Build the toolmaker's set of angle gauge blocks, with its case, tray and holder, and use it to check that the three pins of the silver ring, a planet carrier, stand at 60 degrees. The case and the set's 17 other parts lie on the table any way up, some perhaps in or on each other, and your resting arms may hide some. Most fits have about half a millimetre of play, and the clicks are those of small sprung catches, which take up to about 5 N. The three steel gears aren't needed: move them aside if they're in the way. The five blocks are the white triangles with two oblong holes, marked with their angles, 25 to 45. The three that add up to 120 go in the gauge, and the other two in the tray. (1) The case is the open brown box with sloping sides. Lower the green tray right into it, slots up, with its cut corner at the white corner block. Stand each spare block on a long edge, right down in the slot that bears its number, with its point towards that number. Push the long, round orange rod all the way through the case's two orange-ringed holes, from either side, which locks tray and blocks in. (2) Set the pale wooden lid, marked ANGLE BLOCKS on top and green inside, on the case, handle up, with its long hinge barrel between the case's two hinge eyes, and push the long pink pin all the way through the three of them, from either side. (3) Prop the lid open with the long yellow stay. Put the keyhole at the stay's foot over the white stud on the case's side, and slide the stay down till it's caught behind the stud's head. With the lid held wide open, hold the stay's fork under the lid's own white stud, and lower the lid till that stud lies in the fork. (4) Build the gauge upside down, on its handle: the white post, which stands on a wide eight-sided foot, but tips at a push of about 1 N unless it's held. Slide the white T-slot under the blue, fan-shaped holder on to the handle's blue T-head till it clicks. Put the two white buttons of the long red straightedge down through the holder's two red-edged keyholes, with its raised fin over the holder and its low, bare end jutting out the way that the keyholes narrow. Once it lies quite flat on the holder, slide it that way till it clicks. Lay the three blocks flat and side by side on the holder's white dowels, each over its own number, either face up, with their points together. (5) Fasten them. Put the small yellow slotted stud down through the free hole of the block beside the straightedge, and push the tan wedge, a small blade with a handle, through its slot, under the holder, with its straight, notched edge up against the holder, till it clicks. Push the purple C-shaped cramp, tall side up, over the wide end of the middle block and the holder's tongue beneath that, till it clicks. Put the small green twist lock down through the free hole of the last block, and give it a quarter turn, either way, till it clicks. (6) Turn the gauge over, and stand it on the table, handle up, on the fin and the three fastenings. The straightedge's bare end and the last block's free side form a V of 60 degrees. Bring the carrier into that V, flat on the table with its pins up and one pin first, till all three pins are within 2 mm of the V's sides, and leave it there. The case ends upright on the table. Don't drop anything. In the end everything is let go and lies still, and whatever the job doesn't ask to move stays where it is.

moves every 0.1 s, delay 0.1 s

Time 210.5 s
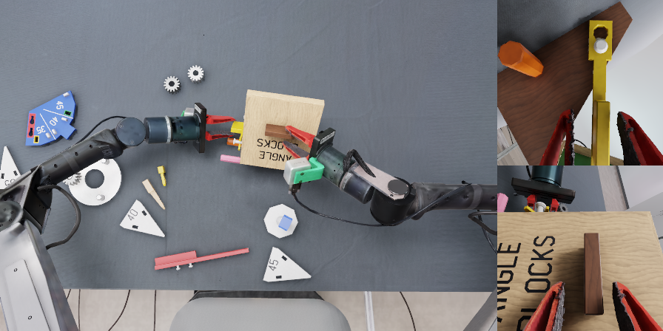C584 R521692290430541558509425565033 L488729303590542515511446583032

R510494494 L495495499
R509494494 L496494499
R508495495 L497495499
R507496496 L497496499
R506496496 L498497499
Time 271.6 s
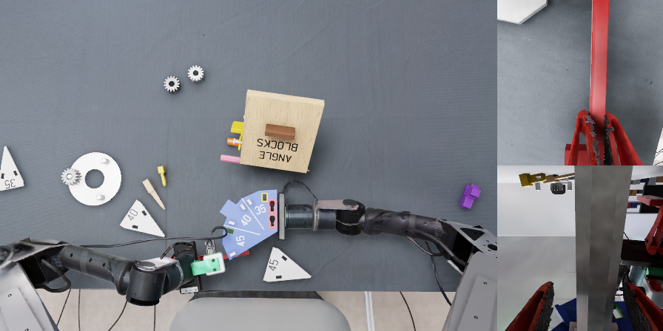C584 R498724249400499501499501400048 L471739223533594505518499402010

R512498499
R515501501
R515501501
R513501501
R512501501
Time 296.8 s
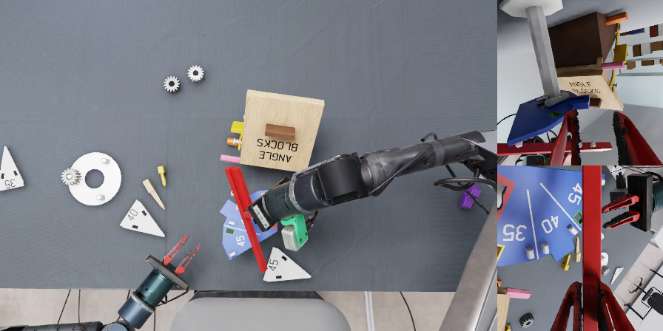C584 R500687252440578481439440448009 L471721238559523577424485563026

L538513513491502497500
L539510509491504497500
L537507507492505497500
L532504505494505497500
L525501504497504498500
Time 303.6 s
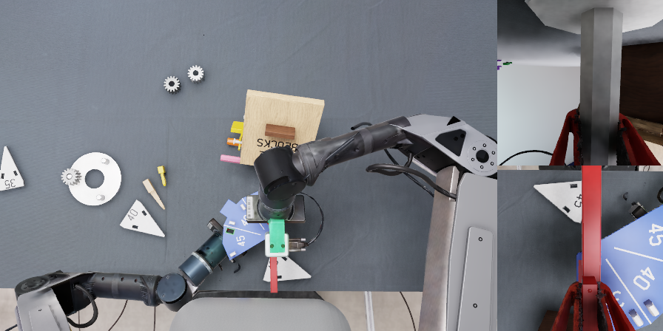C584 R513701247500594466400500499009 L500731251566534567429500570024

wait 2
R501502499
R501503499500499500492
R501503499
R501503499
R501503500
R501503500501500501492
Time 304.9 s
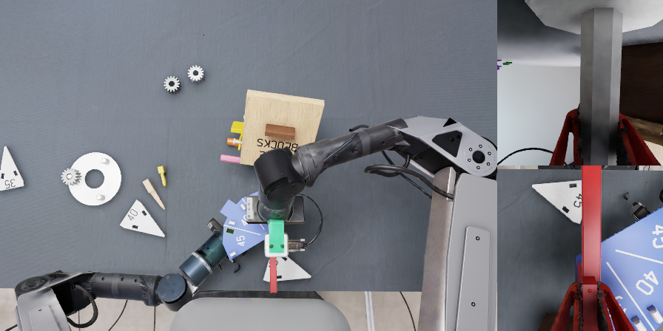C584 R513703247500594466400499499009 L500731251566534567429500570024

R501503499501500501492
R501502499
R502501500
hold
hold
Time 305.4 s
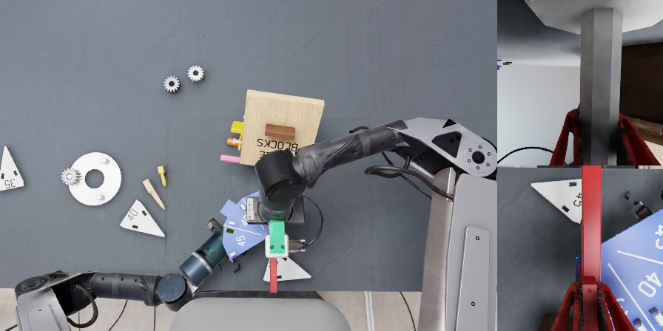C584 R513704247499594467400499499009 L500731251566534567429500570024

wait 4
R499501501
R499502502
R500503502
R501503502
R501503501
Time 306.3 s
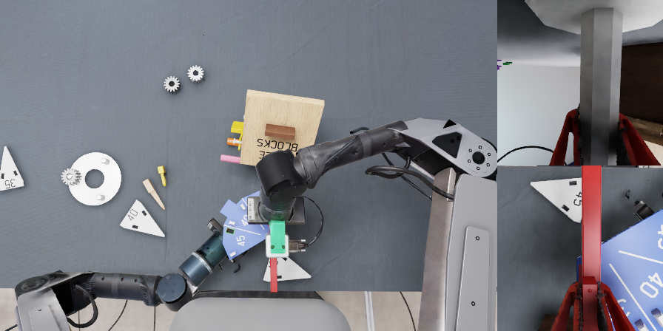C584 R513704246499594467400499499009 L500731251566534567429500570024

R500503501
R500502501
R500502501
R500503501
R500503501
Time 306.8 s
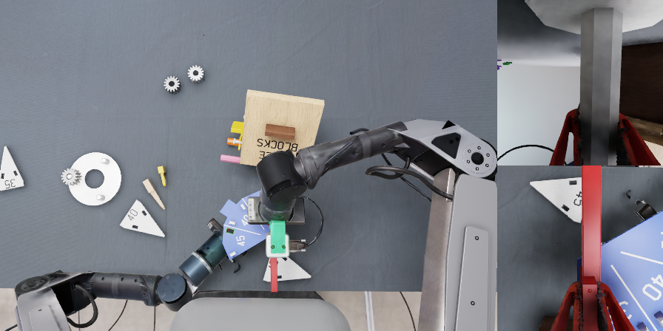C584 R513705246499595467400499499009 L500731251566534567429500570024

R500503501
R500503501
R500503501
R500503501
R500503502
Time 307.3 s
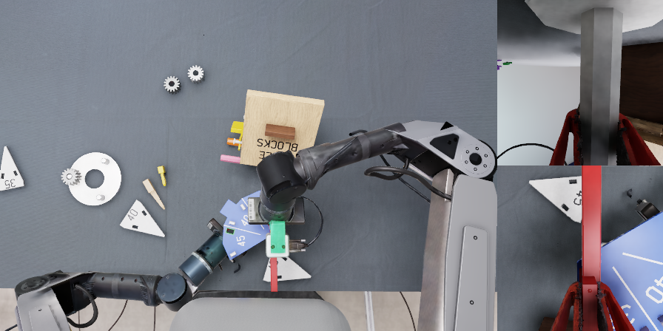C584 R513707246499594467400498499009 L500731251566534567429500570024

R500503502
R500502501
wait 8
R500501500
hold
R500501498
R500501496
R500501495
R500501495
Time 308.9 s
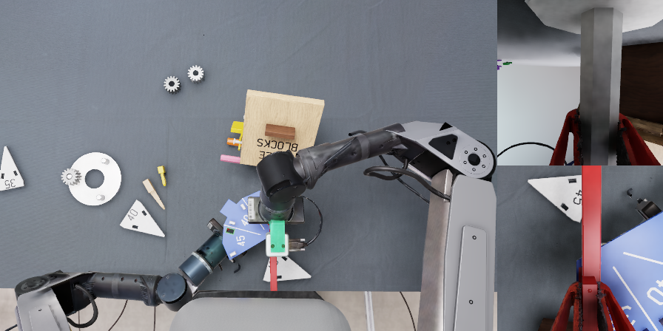C584 R513707246499594467400498500009 L500731251566534567429500570024

R500501495
R500501495
R500501494
R500501494
R500501493
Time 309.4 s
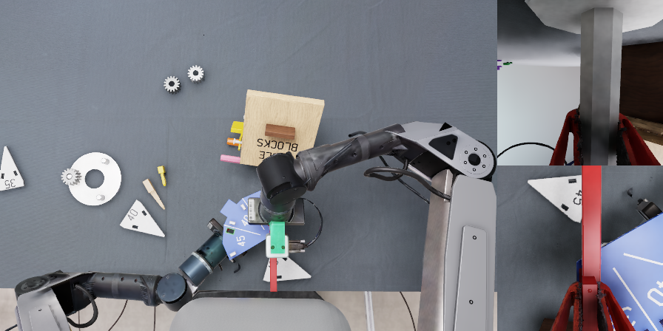C584 R513707246499595468400499500009 L500731251566534567429499571024

R500501493
R500501493
R501501494
R501501493
R501501492
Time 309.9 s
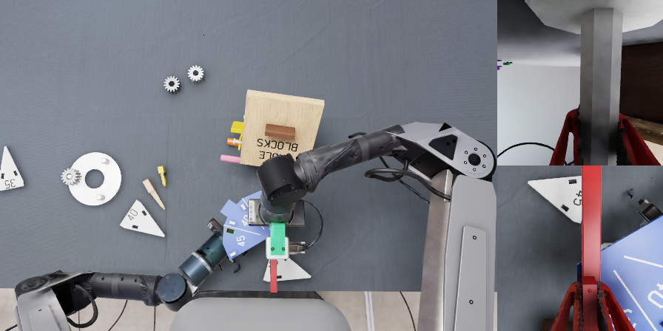C584 R514707246499595468400499500009 L500731251566533567429499571024

R501501492
R500501492
R500501492
R500501492
R500501492
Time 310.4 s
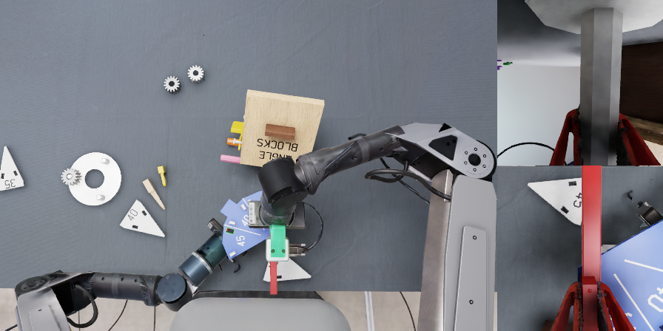C584 R514707245498595468400499500009 L500731251566533567429499571024

R500501493
R500501493
R500501493
R500501493
R500501494
R500501494
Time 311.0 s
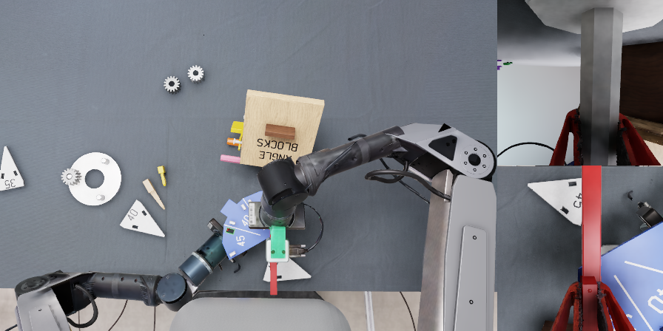C584 R514707244498595469400499501009 L500731251566533567429499571024

R500501494
R500501494
R500501494
R500501494
R500501494
R500501494
R500501495
R500501495
R500501494
R499501493
R499501492
R499501492499500500492
R499501492
R499501491
R499501492
R499501492
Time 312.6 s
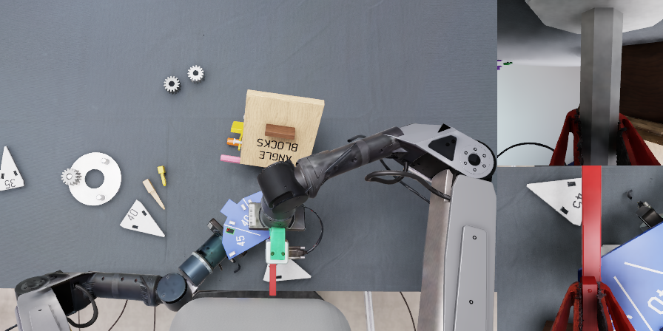C584 R514707244498595470400499502009 L500731251566533567429499571024

R499501492
R499501492
R499501492
R499501492
R499501492
R499501492
R499501494
R500500497
R499500497
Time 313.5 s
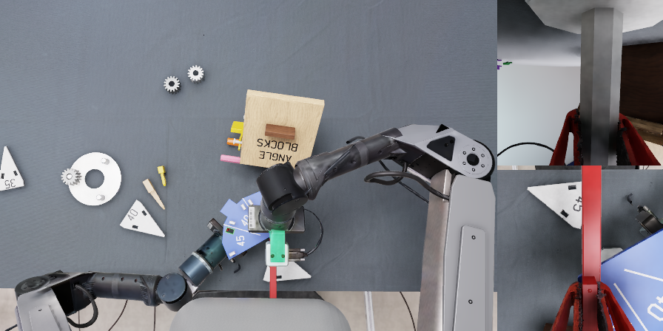C584 R514707243499595469400499501009 L500731251566533567429500570024

R499500497
R500500497
R500500497
R499500497
R499500498
R499500498
R499500498
R499500498
R499500497
R499500496499500500492
R499500495
R499500494
R499500495
R499500495
R498500495
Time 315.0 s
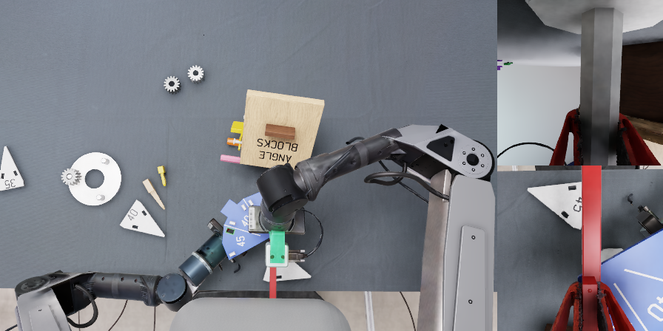C584 R514707242499595469400499501009 L500731251566533567429499571024

R499500495
R499500495
R499500495
R499500495
R498500495
R498500495
R499500495
R499500495
R499500495
R499500495
R499500496
R499500497
R499500498
R499500499
R499500500
hold
R499500500
R499500501
R499500502
R499500503
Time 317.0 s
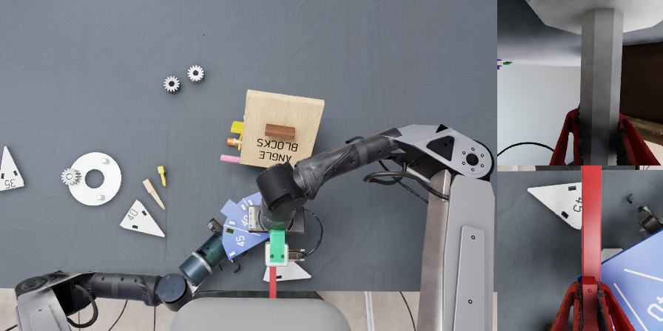C584 R513707243499595468400499501009 L500731251566533567429500570024

R499500504
R499500503
R499500503
R500500503
R499500502
R499500502
R500499502
hold
R500500501500501500523
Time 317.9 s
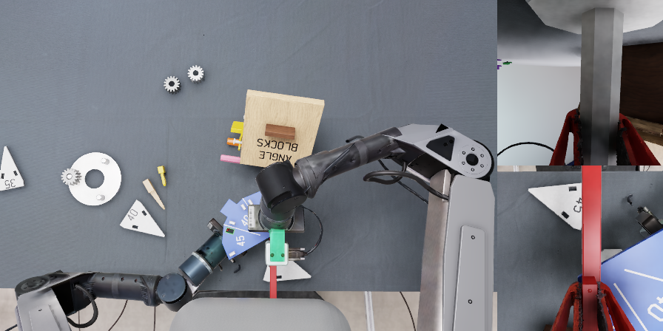C584 R514707243499595468400499501009 L500731251566534567429500570024

R500500501500501500523
R500499502500501500517
R501498504
R501498505
R501499504
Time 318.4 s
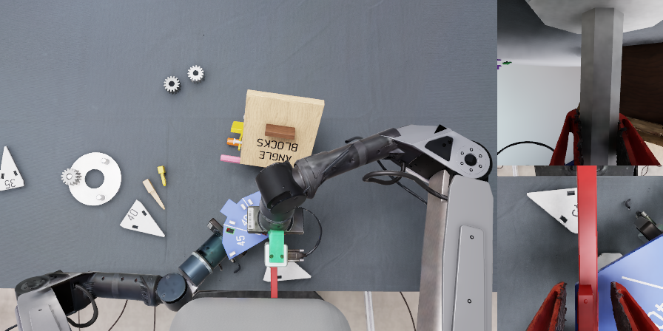C584 R513708242498594466400499501030 L500731251566534567429500570024

R501499503
R500496503
R500492503
R500490504
R500489505
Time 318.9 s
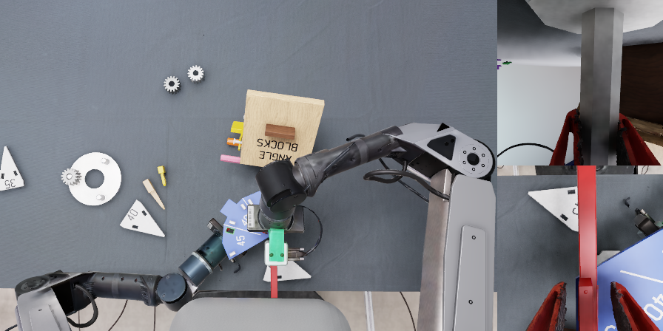C584 R513705243499594466400499501030 L500731251566534567429500570024

R500488505
R500486506
R500485507
R500486507
R500492505
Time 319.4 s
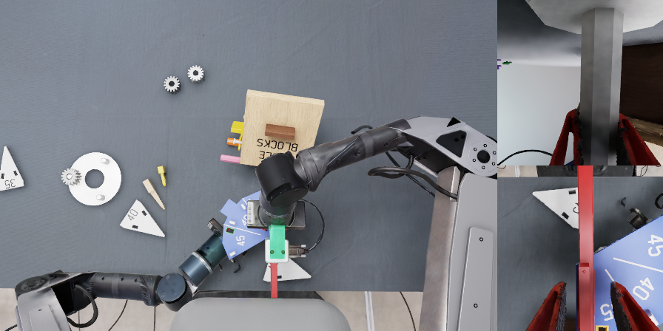C584 R513699245499594466400499501030 L500731251566534567429500570024

R500497502
hold
hold
R514489502
R542465504
R564446503501500499500
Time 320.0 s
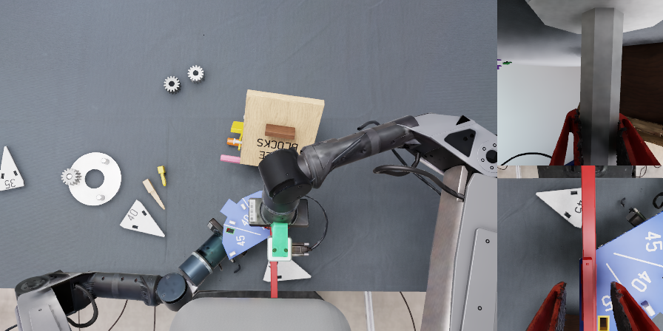C584 R519694244499593464400499499030 L500731251566534567429500570024

R558450504503502500500
R531473506504503501500
R511491504503502500500
R503499500
hold
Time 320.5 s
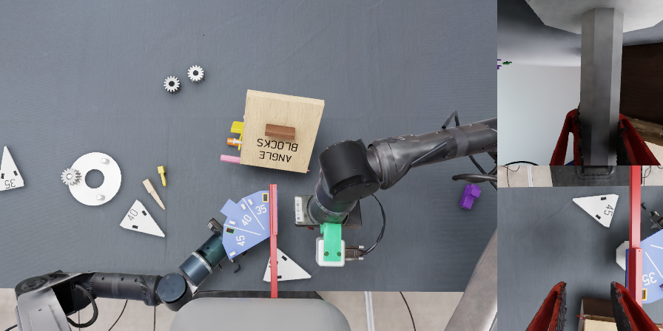C584 R533681246498594467400498501030 L500731251566534567429500570024

hold
hold
L500495500500500498490
L500489500500500496490
L494491499500497497490
L488493499500494498490
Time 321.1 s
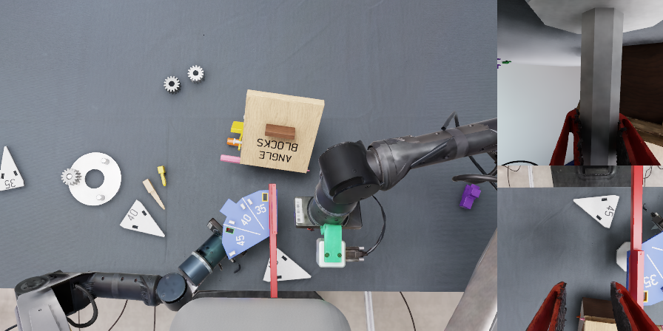C584 R533681245498594467400499501030 L499731251566533568428501569024

L486493498500493498490
L491493498500495498490
L492494498500495498490
L491493499500495498490
L490493498501495498490
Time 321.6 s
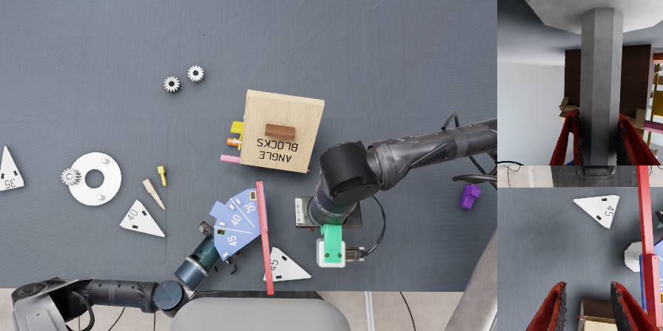C584 R533681245498594467400499501030 L494731251558533574421501561024

L490493499501495498490
L493494499500496498490
L494494499500496498490
L493493499500496499490
L493493499501496499490
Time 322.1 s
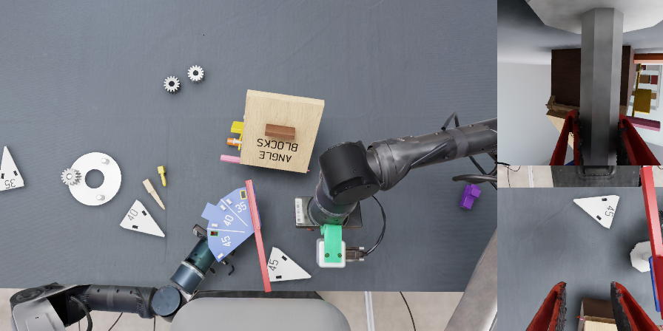C584 R533681245498594467400499501030 L489731251552533578417501555024

L494493499501497498490
L495493499500497498490
L496493500500497498490
L496493500501497498490
L496493500501498498490
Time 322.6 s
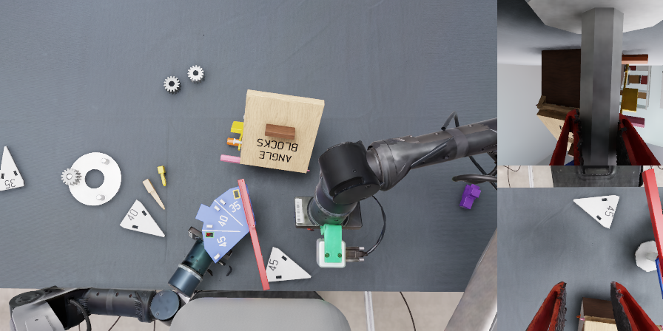C584 R533681245498594467400499501030 L486731251548533581414501551024

L497493500
L498493500
L499495500
L501495500
L501497500
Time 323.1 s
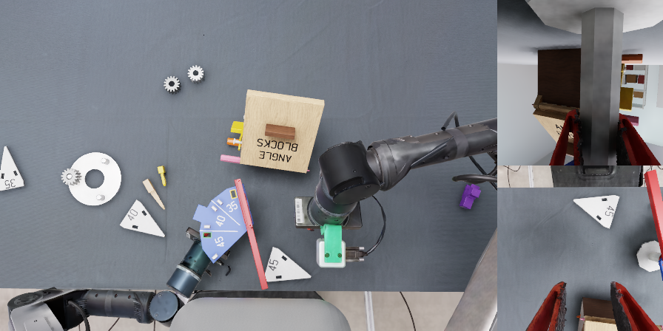C584 R533681245498594467400499501030 L485731251548533581413501550024

L501497500
L501497500
L501498500
L501499500
L501500500
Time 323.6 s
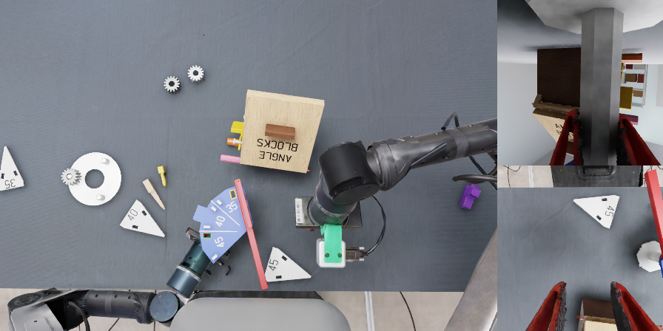C584 R533681245498594467400499501030 L485731251548532582413501550024

hold
L501502500
L500502500
L500503500
L500502500
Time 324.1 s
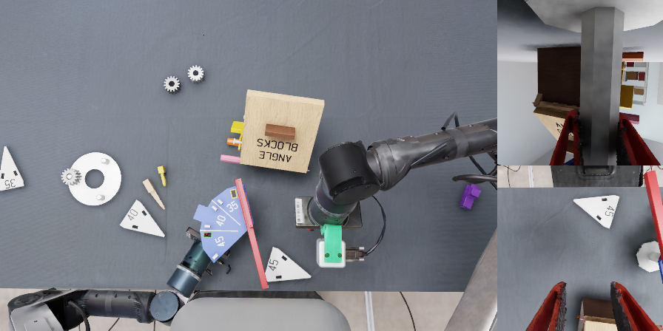C584 R533681245498594467400499501030 L486731252548531582414501550024

L500502500
L500502500
L500502500
L500502500
L500502499
L500502499
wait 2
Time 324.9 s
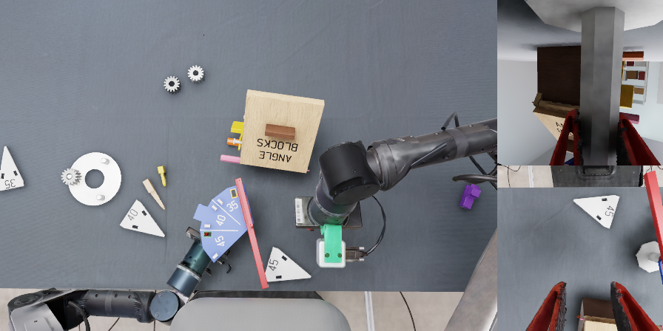C584 R533681245498594467400499501030 L486731252548531582414501550024

R499501500500501500500
R499506501500503500500
R499513503501505500500
R499520503502507500500
R499527502502510501500
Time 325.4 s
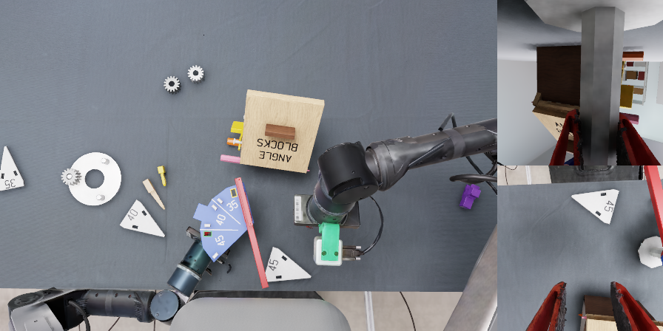C584 R533685247497595470400499507030 L486731252548531582414501550024

R499532501502513501500
R499537500501515501500
R497541498501516502500
R497544495501518503500
R497545491500520504500
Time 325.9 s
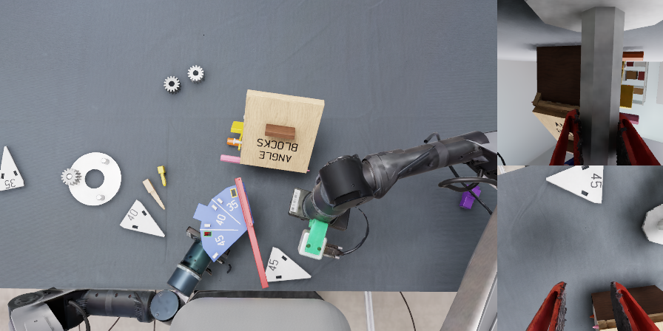C584 R531700249489597478405496530030 L486731252548531582414501550024

R497546488499521504500
R496546485498522505500
R495544481497523506500
R495542477497524506500
R495539474496525507500
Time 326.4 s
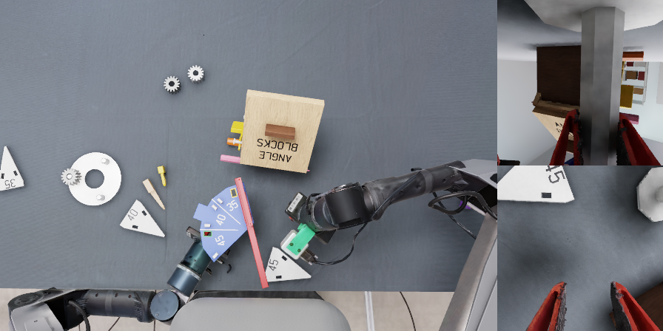C584 R527722245472596491428485568030 L486731252548531582414501550024

R494536471495525508500
R496532470494525508500
R496527468493525509500
R496523467492524509500
R497519467492523509500
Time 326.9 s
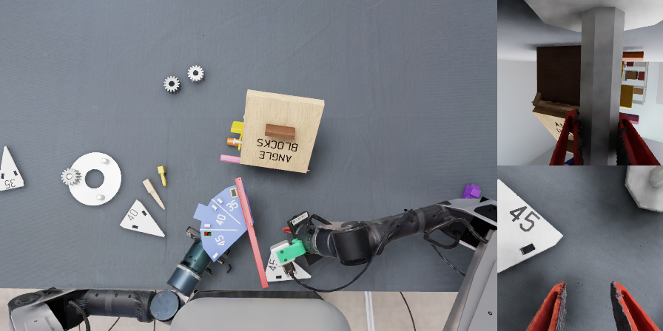C584 R523735235455589503469481593030 L486731252548531582414501550024

R498514468492523509500
R499510468491522509500
R499507470491520509500
R500504473492518508500
R501502476492516507500
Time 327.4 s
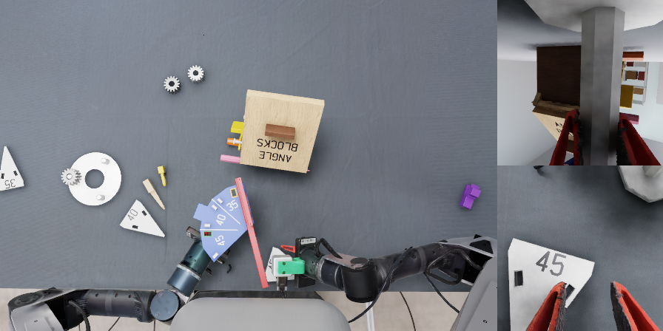C584 R521738224443581514509489599030 L486731252548531582414501550024

R501501479493514507500
R502500482494512506500
R502500485495510504500
R502499488496507503500
R501500492497504502500
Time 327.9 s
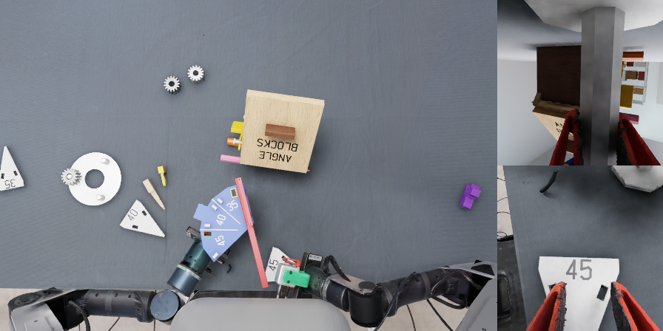C584 R520737218439576520529499596030 L486731252548531582414501550024

R502501496
R502501499
hold
hold
hold
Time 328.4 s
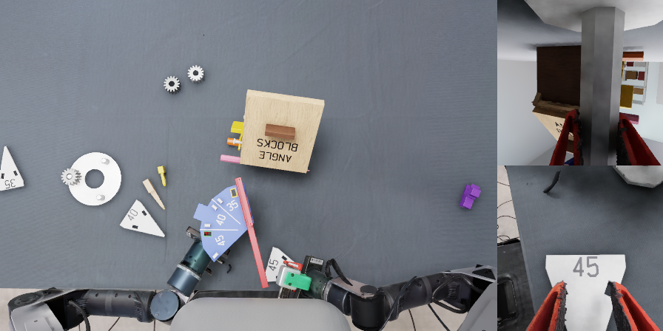C584 R521737217439576519530500595030 L486731252548531582414501550024

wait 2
R500500500500500500540
R500500500500500500540
R500500500500500500540
R500500500500500500535
R500500500500500500522
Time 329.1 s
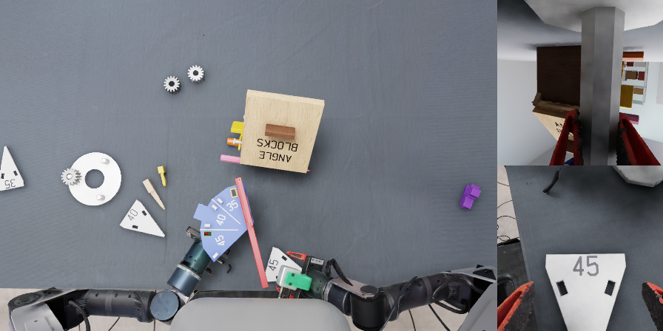C584 R521737217439576519530500595089 L486731252548531582414501550024

R500500500500500500509
hold
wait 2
R497503501
R495507501
R494508501
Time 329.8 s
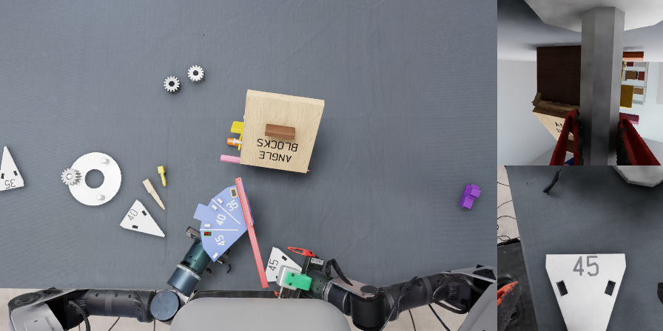C584 R521738217439576519531500595098 L486731252548531582414501550024

R494508501
R494506502
R494505501
R495505501
R495505501
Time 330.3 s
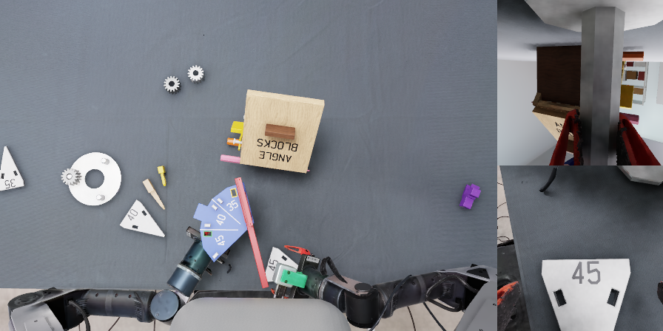C584 R519740217438576519531501595098 L486731252548531582414501550024

R495505501
R495505501
R496505501
R496504501
R497503501
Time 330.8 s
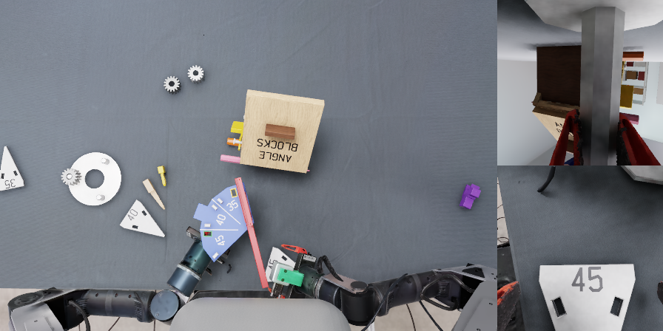C584 R517742218438576519531501595098 L486731252548531582414501550024

R497503501
R497503501
R497503501
R497503501
R497503501
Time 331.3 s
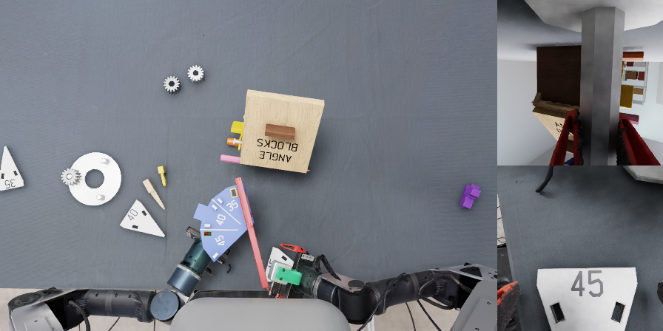C584 R516743218438576519531501595098 L486731252548531582414501550024

R497503501
R497503500
R497503500
R497503500
R497502501
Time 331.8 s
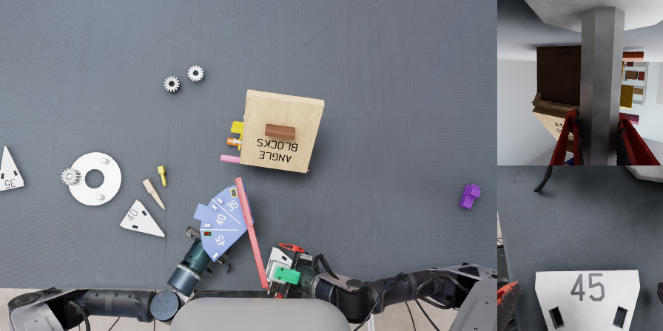C584 R516744218438576519531501595098 L486731252548531582414501550024

R497502501
R497503501
R498502501
R498501501
hold
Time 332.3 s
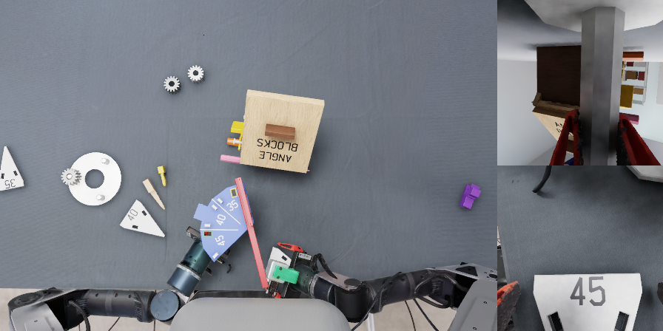C584 R515745219438576519531501595098 L486731252548531582414501550024

hold
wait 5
R500502500
R499505500
R498506500
R498505499
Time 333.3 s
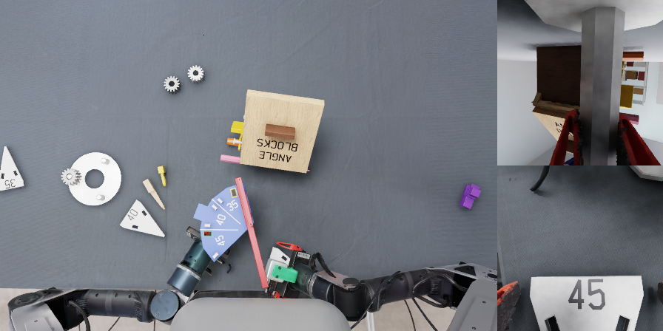C584 R515747219439577519531501595098 L486731252548531582414501550024

R497504499
R497504500
R497503500
R497502500
R498501500501500500460
